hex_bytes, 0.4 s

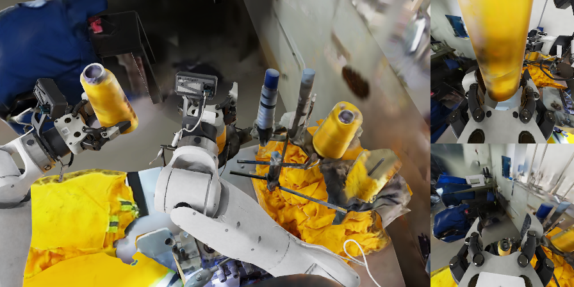R -4 578 460, 17 4 99, 99 0 -17, 87. L -198 589 406, 79 0 61, 61 0 -79, 73. Camera 1061, 0 87 49, 100 0 0

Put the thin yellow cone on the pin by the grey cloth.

5BC83D8937367FF8154828077FB7FB8007FF800BAC
